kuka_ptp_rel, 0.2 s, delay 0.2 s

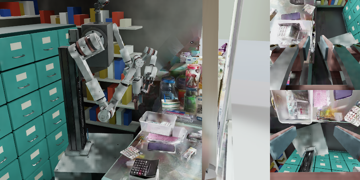R joints 117 -81 -85 -124 26 147 32, 344 -303 213, 4 13 -99, -30 -94 -14, 77. L joints -112 -95 144 -111 -46 93 34, 387 -79 231, -21 -64 -74, -95 31 0, 23. Torso joints 601. Base. Camera 385 -1649 811, -4 94 -34, 100 5 0

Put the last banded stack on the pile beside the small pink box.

END
